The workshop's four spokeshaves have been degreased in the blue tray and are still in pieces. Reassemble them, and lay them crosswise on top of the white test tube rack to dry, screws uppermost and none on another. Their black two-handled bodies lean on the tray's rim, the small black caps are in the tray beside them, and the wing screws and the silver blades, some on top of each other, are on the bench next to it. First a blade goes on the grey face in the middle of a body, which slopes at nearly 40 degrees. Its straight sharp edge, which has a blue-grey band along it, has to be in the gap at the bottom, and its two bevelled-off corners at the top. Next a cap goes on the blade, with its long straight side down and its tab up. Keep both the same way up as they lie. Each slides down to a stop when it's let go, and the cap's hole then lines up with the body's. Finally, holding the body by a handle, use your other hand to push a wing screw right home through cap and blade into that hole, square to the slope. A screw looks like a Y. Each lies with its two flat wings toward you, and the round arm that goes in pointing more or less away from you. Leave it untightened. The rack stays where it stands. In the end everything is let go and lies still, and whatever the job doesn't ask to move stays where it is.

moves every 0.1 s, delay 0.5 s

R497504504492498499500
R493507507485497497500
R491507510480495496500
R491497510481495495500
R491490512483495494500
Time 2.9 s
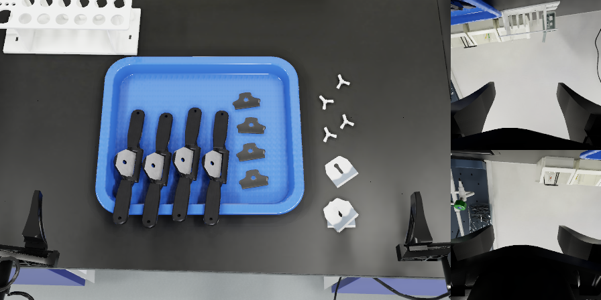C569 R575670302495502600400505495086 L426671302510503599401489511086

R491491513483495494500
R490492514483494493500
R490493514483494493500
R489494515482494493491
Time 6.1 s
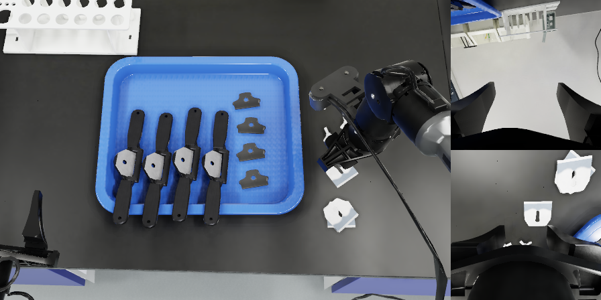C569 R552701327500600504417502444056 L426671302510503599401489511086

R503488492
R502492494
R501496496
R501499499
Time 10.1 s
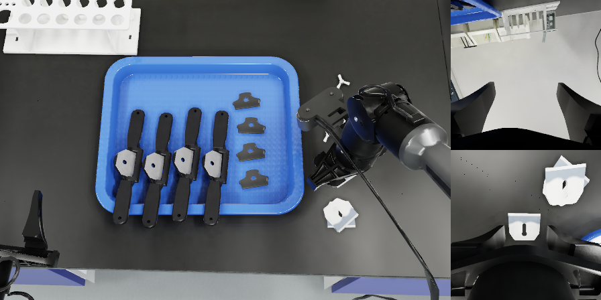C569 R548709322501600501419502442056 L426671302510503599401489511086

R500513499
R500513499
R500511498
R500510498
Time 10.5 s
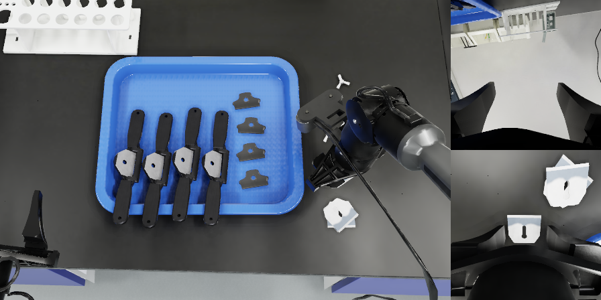C569 R548710322501600501418502442056 L426671302510503599401489511086

R500500500500500500500
hold
hold
hold
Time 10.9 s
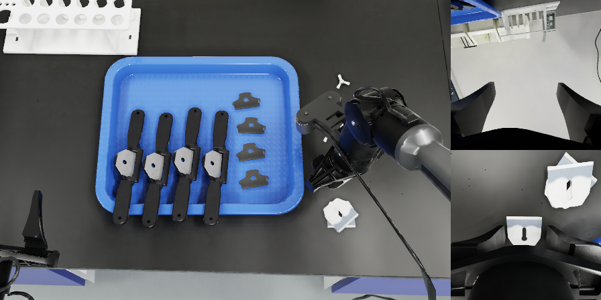C569 R548712323501600501418502442056 L426671302510503599401489511086

R500503501
R500504501
R500504501
R500504500
R500504500
R500504500
R500504500
R500504500
R500504500
R500503500
R500503500
R500503500
R500503500
R500503500500500500484
R500503500500500500484
R501503499500500499492
R502503499
R502493499
R501484500500499500500
R496472500501495503506
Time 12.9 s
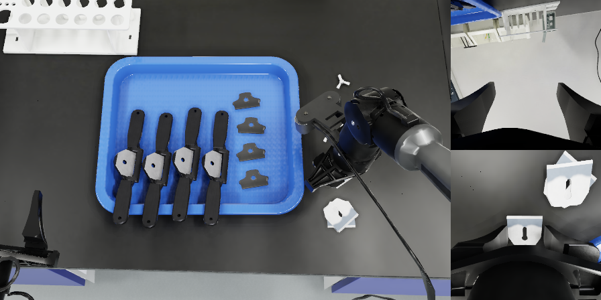C569 R548712323500600502418501442046 L426671302510503599401489511086

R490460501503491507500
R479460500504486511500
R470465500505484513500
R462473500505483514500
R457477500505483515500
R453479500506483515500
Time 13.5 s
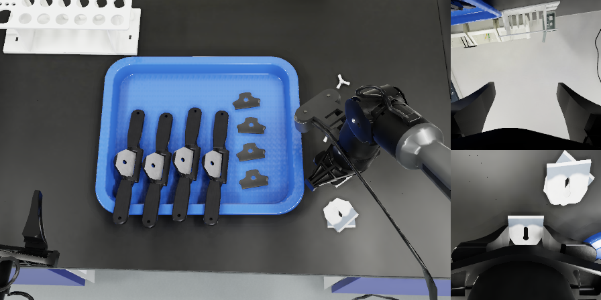C569 R548711323500600502419501441044 L426671302510503599401489511086

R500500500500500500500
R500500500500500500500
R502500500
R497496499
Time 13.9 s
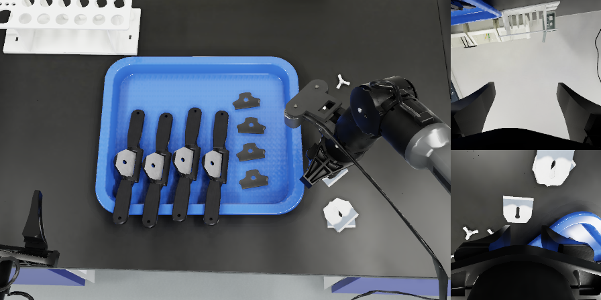C569 R539702324486599505432494427041 L426671302510503599401489511086

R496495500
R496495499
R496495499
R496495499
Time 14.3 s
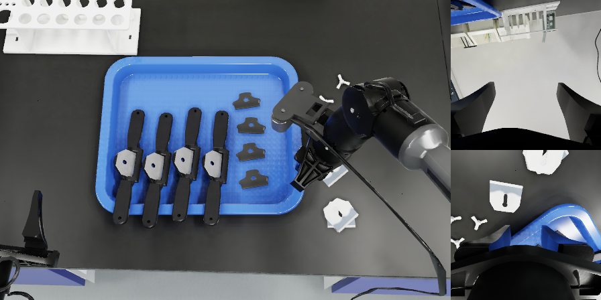C569 R534701323482598505437492422041 L426671302510503599401489511086

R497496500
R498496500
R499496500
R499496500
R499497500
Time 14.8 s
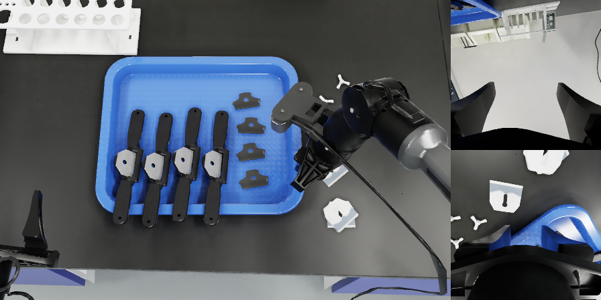C569 R534701323481598504438492422041 L426671302510503599401489511086

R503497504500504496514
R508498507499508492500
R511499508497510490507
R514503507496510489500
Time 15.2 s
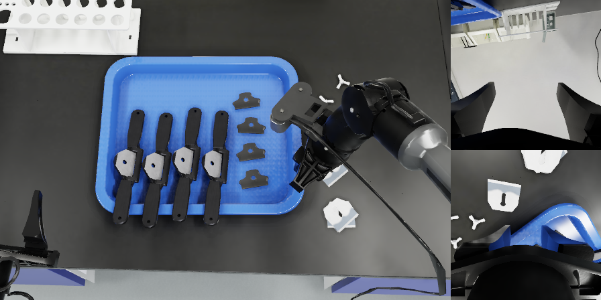C569 R534701323481598504438491422041 L426671302510503599401489511086

R513505505496508490500
R512505505497508491500
R512504505497507491500
R512504505497507490500
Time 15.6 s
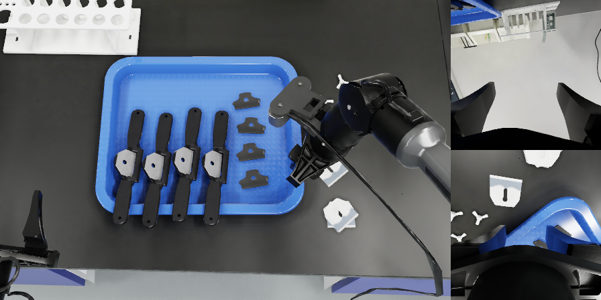C569 R533699325483598506434493425054 L426671302510503599401489511086

R511504504498505492500
R509504502498503494500
R508504500499502495500
R507504500499501496500
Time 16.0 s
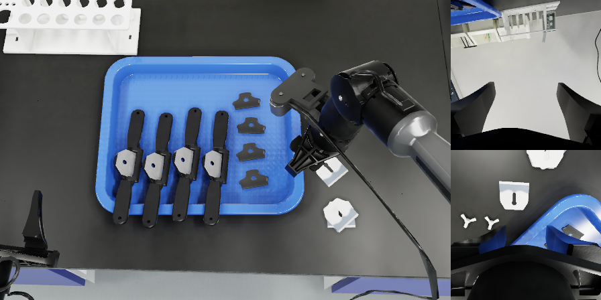C569 R536699327492600504427497432054 L426671302510503599401489511086

R507504499499500496500
R506504499499500496500
R505503499499500497500
R504502499
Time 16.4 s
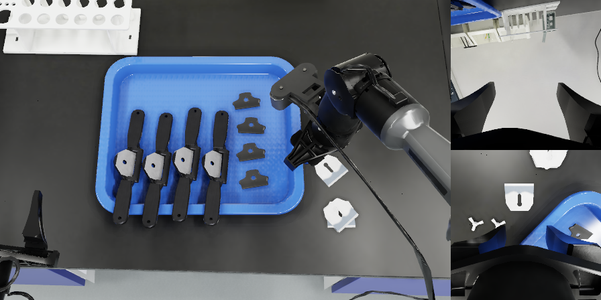C569 R537699328497600503423500436054 L426671302510503599401489511086

R502501500
hold
hold
hold
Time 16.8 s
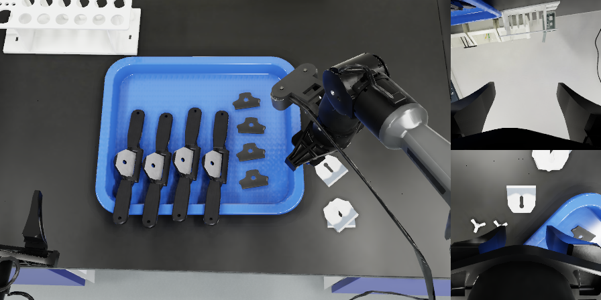C569 R538700328499600503423501436054 L426671302510503599401489511086

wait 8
R506503495
R511507491
R513514489
R511515491
R507511496
R505510498502500501500
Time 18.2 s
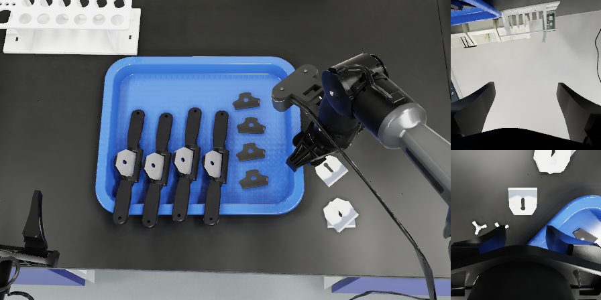C569 R539700328500600502423502436054 L426671302510503599401489511086

R504510498
R503509498
R502509499
R501508501
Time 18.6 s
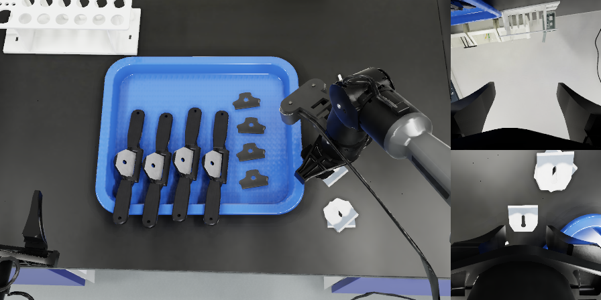C569 R543705324502600499423501437054 L426671302510503599401489511086

R500506501
R501507501
R501508500
R501509500
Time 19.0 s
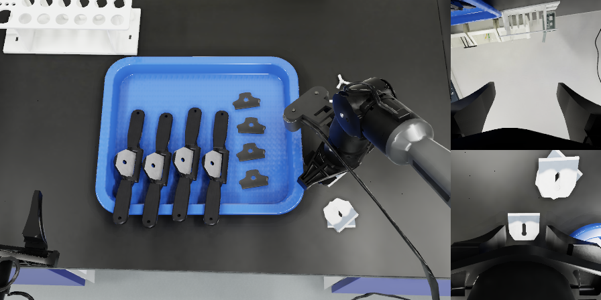C569 R544708323502600500422501437054 L426671302510503599401489511086

R501510500
R500509500
R500507500
R501505500
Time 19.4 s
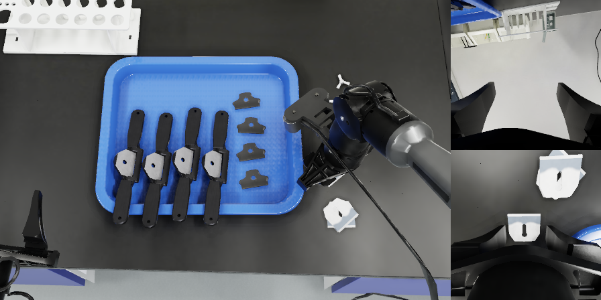C569 R544709323501600501422501437054 L426671302510503599401489511086

R501504499
R501504499
R500503499
R500502500
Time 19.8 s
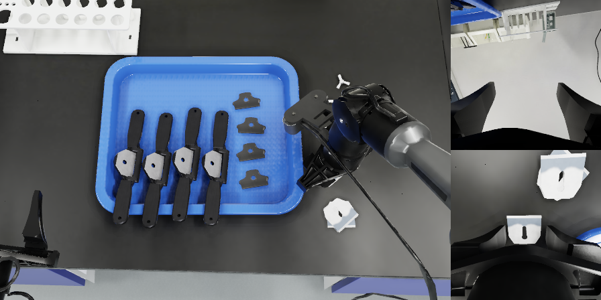C569 R544711323501600501422502437054 L426671302510503599401489511086

hold
hold
R500502500
R500504500
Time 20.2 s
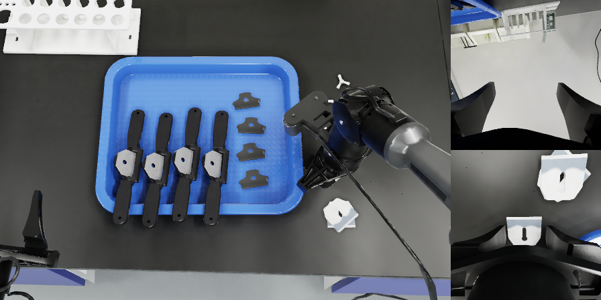C569 R544712323501600501423502437054 L426671302510503599401489511086

R500503500
R500503500
R500503500
R500503500
R500503500
R500503500
R500503500
R500503500
R500503499499500500486
R500503499499500500486
R500502499499500500493
R500502499
R501502499
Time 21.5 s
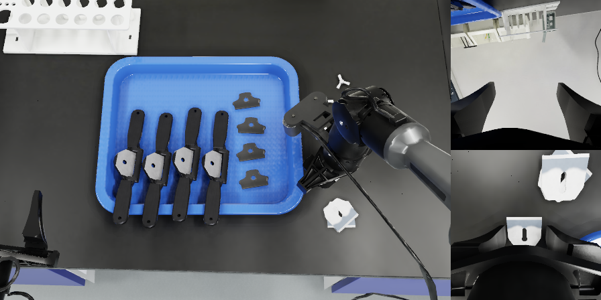C569 R544712323501600502423502436054 L426671302510503599401489511086

R501502499
R500502499500500500506
hold
hold
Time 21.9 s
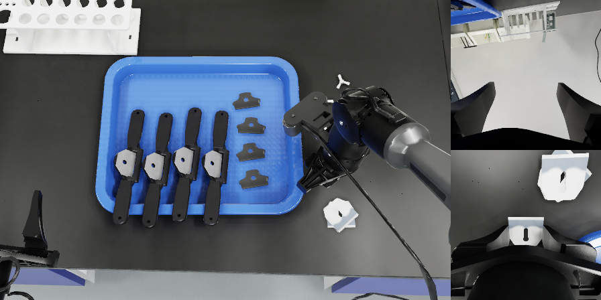C569 R544712323501600502423501436044 L426671302510503599401489511086

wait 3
R501502499500500500514
R501502499499500500505
R500502499
R499501498498500501500
R499501498
R499501498
R500501498
R499501498
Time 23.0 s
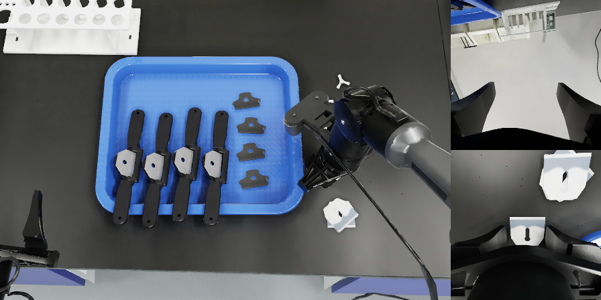C569 R545712323500600502423501436052 L426671302510503599401489511086

R499501498
R500501498
R500501498
R499501498
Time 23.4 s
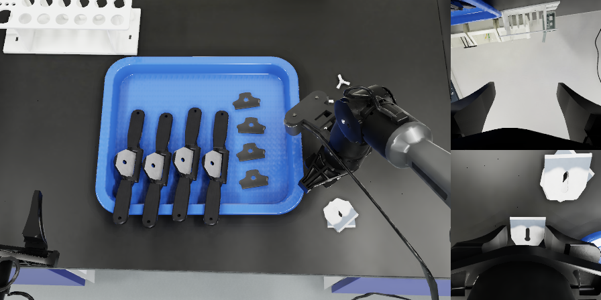C569 R545712323500600502423501436050 L426671302510503599401489511086

R499501498
R499501498
R499501498499501500490
R500501498499501500491
R499501498498501500495
R499501497
R499491498499500501500
R498481499500499501506
R492469499501495505500
R486456501504490509500
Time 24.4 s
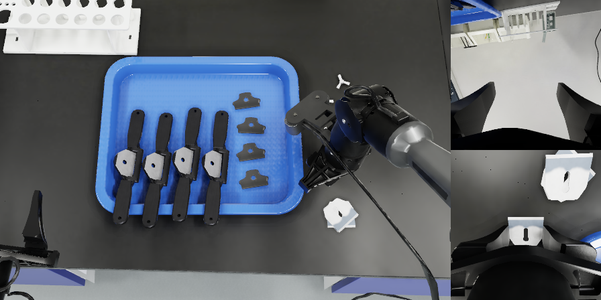C569 R545712323500600502423501436044 L426671302510503599401488511086

R474455504507486514500
R465460504507484516500
R457469503507483517500
R452473503507483518500
R464478503506488513500
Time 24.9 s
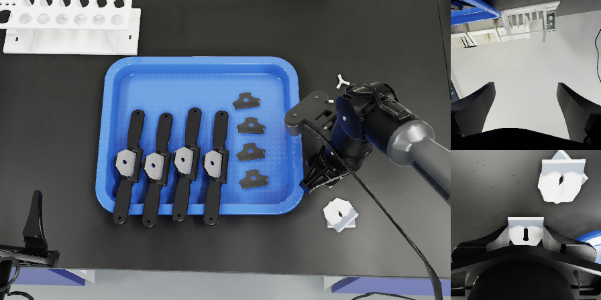C569 R544709322499600500425499434044 L426671302510503599401488511086

R462478504507488514500
R457479506508487516500
R463481506507490513500
R460480506507489514500
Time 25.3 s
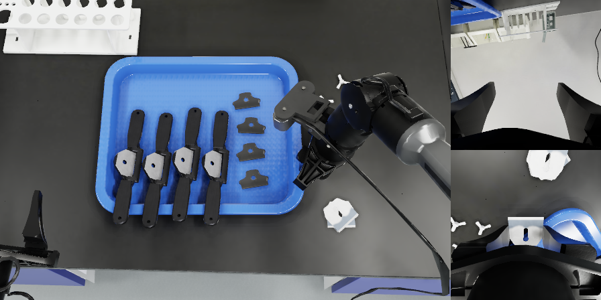C569 R535701323483599502438491422044 L426671302510503599401488511086

R456479506507487516500
R463480506506490514500
R461480505507489515500
R460481505506490516500
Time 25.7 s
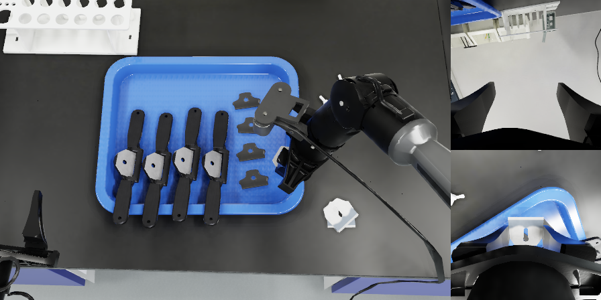C569 R524699322471596501452487413044 L426671302510503599401488511086

R462481505506490515500
R465484505506492514500
R469485504506493513500
R472486504505494513500
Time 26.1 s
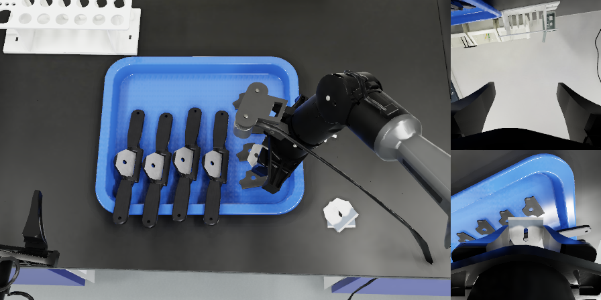C569 R514698322460592499466485407044 L426671302510503599401488511086

R475484504505494512500
R480482503504497510500
R482482503504498509500
R482482503503498509500
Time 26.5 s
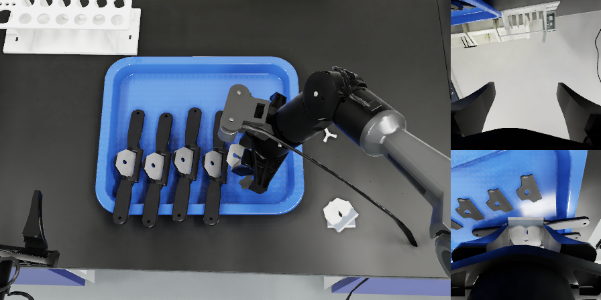C569 R506699323451587497478484404044 L426671302510503599401488511086

R482483503503498509500
R481484503503497509500
R481483503503497509500
R483481502503498509500
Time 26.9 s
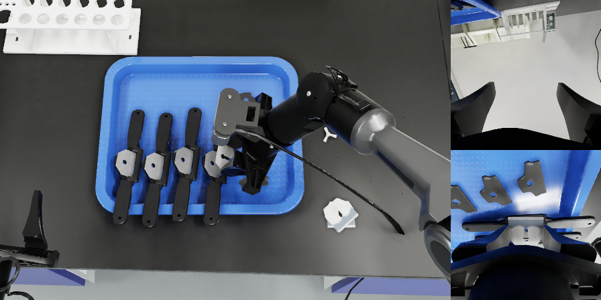C569 R501701323446584496486486402044 L426671302510503599401488511086

R485479502503500508500
R487478502502501507500
R489478502502501506500
R489478501501501506500
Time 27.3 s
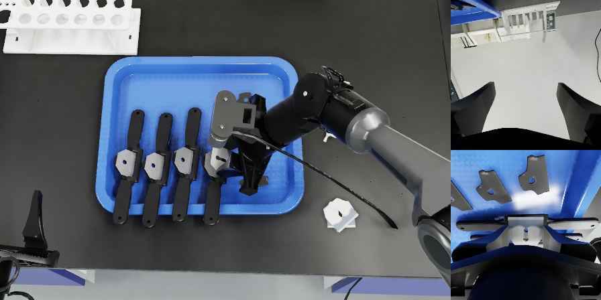C569 R499703323444583494490486402044 L426671302510503599401488511086

R489478501501501506500
R491480501501501505500
R494484500501500504500
R497489499
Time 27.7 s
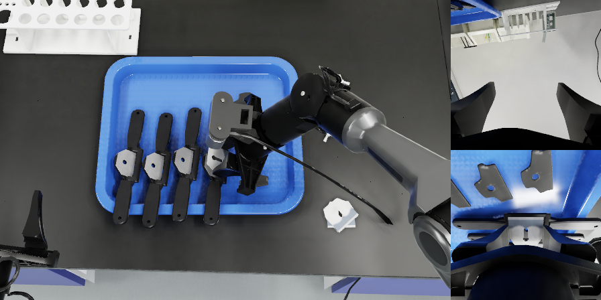C569 R498703324443582494491487401044 L426671302510503599401488511086

R499494498
R500498498
hold
hold
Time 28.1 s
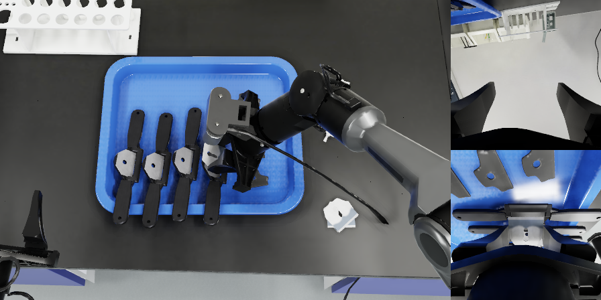C569 R496700324440580495491487401044 L426671302510503599401488511086

hold
hold
hold
hold
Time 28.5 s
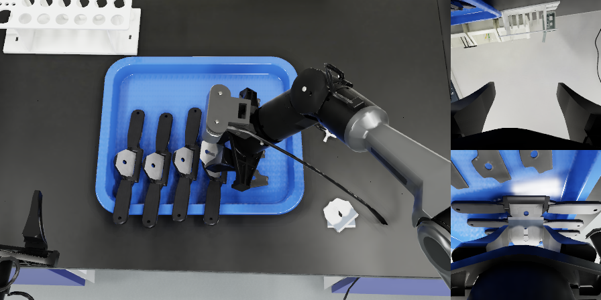C569 R495698324439579495491487401044 L426671302510503599401488511086

hold
R499505499
R499509499
R499511498
R499514499
R499514500
R498515501
R498516501
R498515501
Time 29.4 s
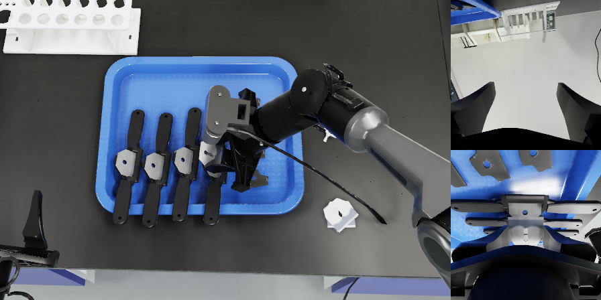C569 R495698323438578495492487401044 L426671302510503599401488511086

R499513501
R500511502
R501510502
R501509502
